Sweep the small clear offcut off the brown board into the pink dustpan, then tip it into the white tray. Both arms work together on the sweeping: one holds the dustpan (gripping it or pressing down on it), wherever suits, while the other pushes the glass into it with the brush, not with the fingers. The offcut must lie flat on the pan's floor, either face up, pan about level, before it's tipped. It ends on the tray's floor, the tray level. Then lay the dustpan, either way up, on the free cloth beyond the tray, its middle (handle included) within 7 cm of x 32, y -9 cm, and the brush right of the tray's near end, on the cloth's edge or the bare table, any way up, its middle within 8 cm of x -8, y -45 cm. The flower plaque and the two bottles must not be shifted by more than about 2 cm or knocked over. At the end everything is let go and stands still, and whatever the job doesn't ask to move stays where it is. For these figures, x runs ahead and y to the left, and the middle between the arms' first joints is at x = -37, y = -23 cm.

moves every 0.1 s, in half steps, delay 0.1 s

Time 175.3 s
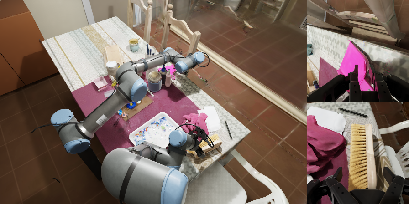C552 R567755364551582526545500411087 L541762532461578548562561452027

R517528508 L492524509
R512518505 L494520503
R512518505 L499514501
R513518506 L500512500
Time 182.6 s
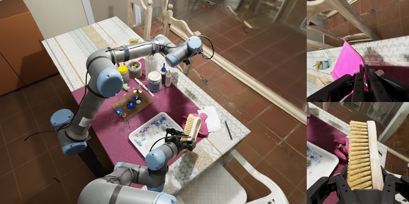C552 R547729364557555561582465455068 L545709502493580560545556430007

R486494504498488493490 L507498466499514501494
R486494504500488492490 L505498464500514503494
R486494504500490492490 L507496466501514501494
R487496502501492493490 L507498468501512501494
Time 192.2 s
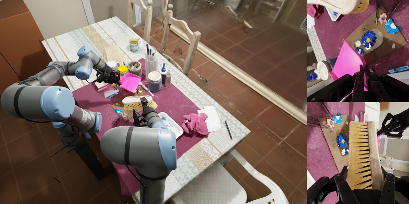C552 R484727422467541585480409537068 L444732464552585502416552486006

R486506525500490492490 L466504507499510501494
R487506526498490493490 L469508507500510500494
R489506525498490493490 L471506509500508500494
R490506523500492494490 L469506507500506500494
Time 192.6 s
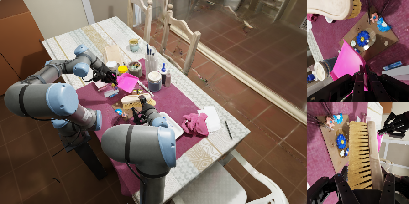C552 R481728426464543583474410536068 L438733465552586499415551491006

R490508523501492493490 L469504507499508501494
R486508525500490494490 L466506507499508501494
R486508525498490493490 L469506507499508501494
R486506525498490493490 L466506507500508500494
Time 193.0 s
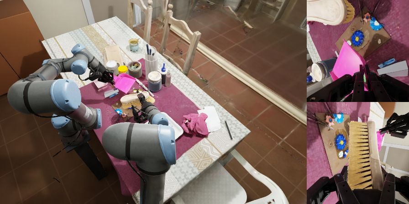C552 R480729430462544581469411534068 L433734466551586496414551495006

R487506526500492492490 L469506507500508500494
R487506526500490494490 L468506509500510500494
R487506523500492494490 L471506506500508503494
R487510523500492494490 L469508507500508503494
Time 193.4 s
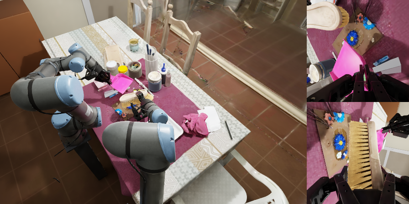C552 R477730434459547578463413532068 L427735468551586494414551500006

R489512525500494494490 L471508506499508501494
R486514528500492494490 L468508509500508500494
R484512526500492494490 L468508506499508501494
R484512526500492494490 L468510506499508501494
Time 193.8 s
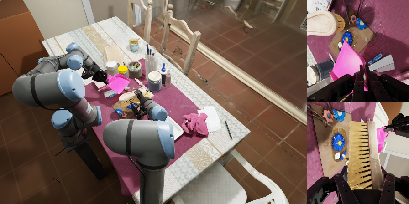C552 R475732439457548576458414531068 L421736469549587492413550504006

R484512526500492494490 L468510506499510501494
R486514528500492494490 L468510509500510500494
R486512525500492494490 L471508506500508500494
R486516522498496496490 L475514504500508500494
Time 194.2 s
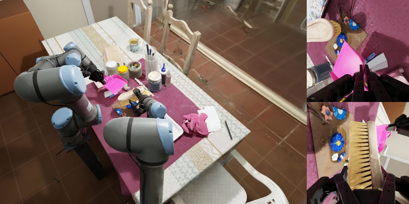C552 R473734443455550574454416529068 L416738470548587489413549509006

R484520521 L476520503499508501494
R486526522 L478526504499508501494
R486524522 L479528502499508501494
R486524522 L479526502500508500494
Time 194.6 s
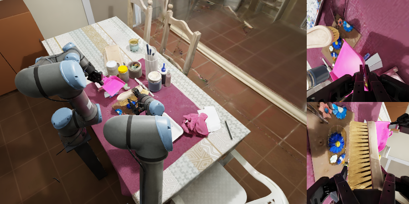C552 R470737447455551573453417529068 L411741471547587486414548514006

R486524522500498500490 L477528501500508500494
R487524520 L477526501500508500494
R487522518 L480524501499508501494
R491514510 L487524499499506501494
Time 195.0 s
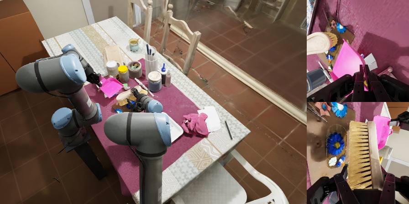C552 R468740450455551573452417528068 L408745471546587485414548518006

R496506507 L490524499499504501494
L493524499500504500494
L494522497
L496520499499504499494
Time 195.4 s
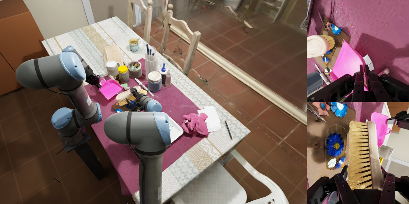C552 R467742451454551573452417528068 L406749471545588483414547520006

L496518499
L496516499500504500494
L496514499
L497514497499504501494
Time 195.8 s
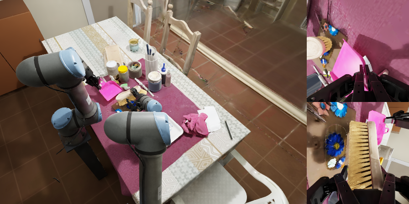C552 R467742451454551573452417528068 L405752471545588482415548522006

L499514499
L499512499
L497510500
L499510499500502500494
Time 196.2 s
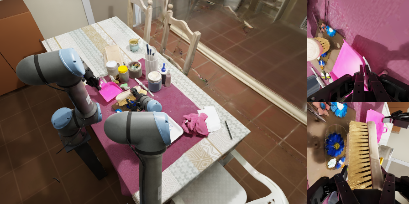C552 R467742451454551573452417528068 L404754471544588481415547523006

L499510499
L499508499
L499508499
L499508499
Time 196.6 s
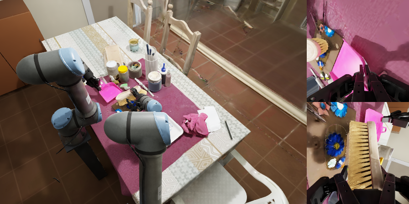C552 R467742451454551573452417528068 L404755471544588481415547524006

L499508499499502499494
L499506499
L499506499
L499506499
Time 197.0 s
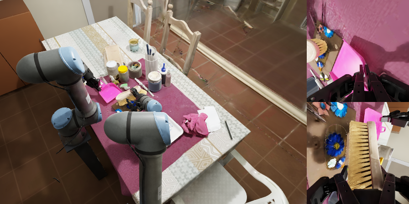C552 R467742451454551573452417528068 L404756471544588481416548525006

L497508500500502500494
L499508499
L499508499
L499506499
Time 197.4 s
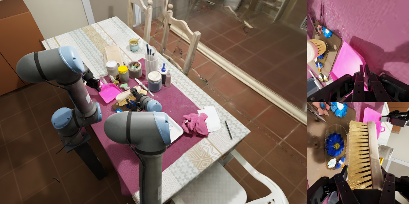C552 R467742451454551573452417528068 L403757471544588480416547526006

L499504499
hold
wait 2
R493502493500502497490 L504508496497500503494
R487502488500504497490 L507512490
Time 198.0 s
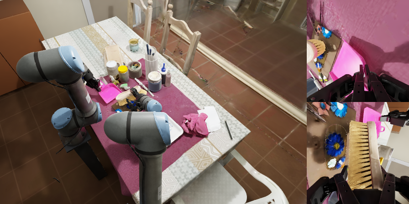C552 R467742451454551573452417528068 L403758471544588480416547526006

R482502484500506497490 L509516490497502506494
R484498485499506499490 L507514490
R487498488 L505510494499500504494
R488498489499504499490 L505508491
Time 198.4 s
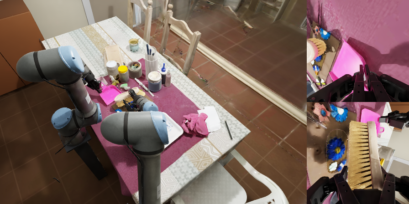C552 R464743449458552574452418531068 L404760469541589479415545526006

R490500491 L505506494497500503494
R488498489500504500490 L505506494
R490498491500504500490 L506504497
R491498492 L504504498
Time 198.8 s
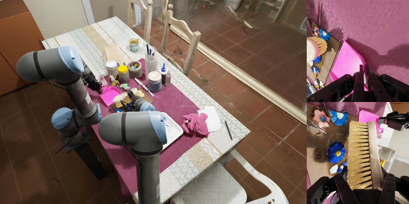C552 R462743448459553574452418532068 L405761468540589478414545525006

R493498493500504497490 L504504496
R493498493 L504504496
R493498493 L504504496499500501494
R495498493500502500490 L504502498
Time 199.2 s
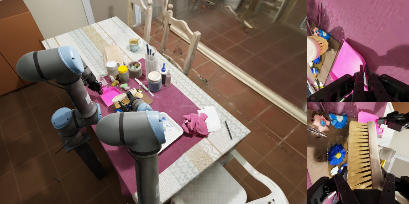C552 R461744446462554575452419533068 L406762467540589478414545525006

R497496494
R498498496 L503502497
R499500499 L503502497
R500502500 L504502496
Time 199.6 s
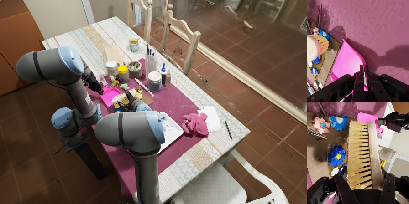C552 R460743446462554575452419534068 L406762467539589477414544525006

R500504500 L506500497
R501504499 L506500497
R501504499 L506500497
L503500497
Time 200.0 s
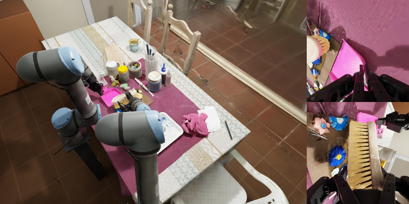C552 R460744446462554576452419534068 L407762466539589477414544525006

R501506499
R501506499
R501506499
R501506499
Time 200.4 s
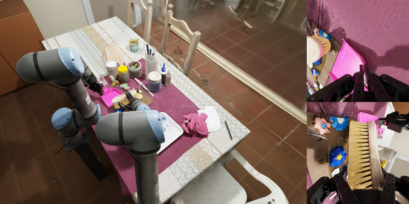C552 R460745446462554576452419534068 L407762466539589477414544525006

R501506499
R501506499
hold
hold
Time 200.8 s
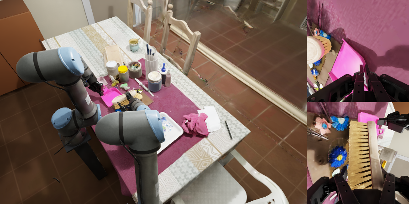C552 R460745446462554576452419534068 L407762466539589477414544525006

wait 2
R493502505
R488502511
R482502516
R481500518
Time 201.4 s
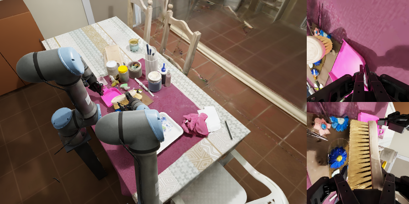C552 R459746446462554576452419534068 L407762466539589477414544525006

R481498518
R481496518
R483496519 L500498500
R481496521 L500496500
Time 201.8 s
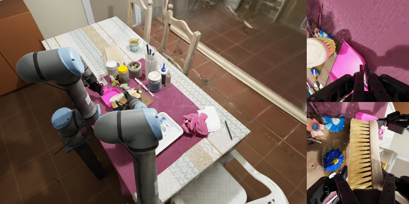C552 R456746450462554575452419534067 L407762466539589477414544525006

R481496521 L500496500
R481496521501498501490
R483494522501496501490
R484494523503492503490
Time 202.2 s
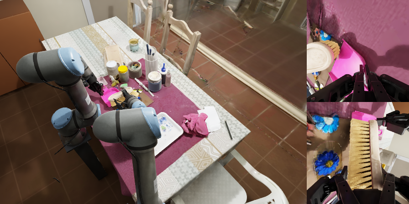C552 R453746453462554575452419534067 L407762466539589477414544525006

R484494523501492501490
R487496523503492503490
R486494525501492501490
R486496525503492503490
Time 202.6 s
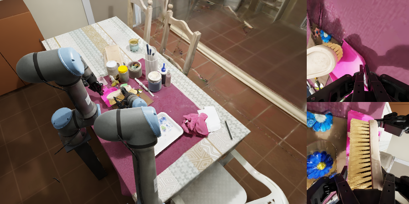C552 R450746457458553574452418531067 L407762466539589477414544525006

R484494523503492503490
R486496522503494503490
R495484512
R506478500
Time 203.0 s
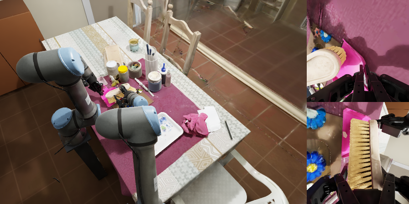C552 R448746460454551573452417528067 L407762466539589477414544525006

R512470489
R512470489
R509472490
R511478488
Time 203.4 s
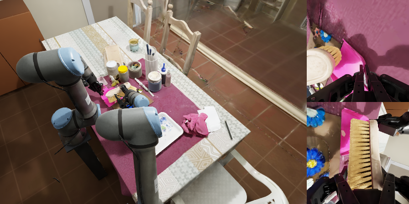C552 R449742459454551572451417528067 L407762466539589477414544525006

R512482487
R514486488
R511486491
R509486490
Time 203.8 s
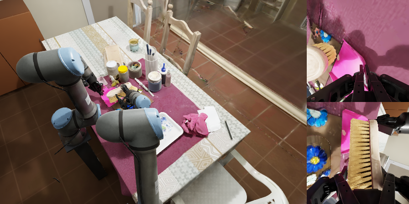C552 R452740457454551572451417528067 L407762466539589477414544525006

R508488491
R508488491
R508490494
R507488493
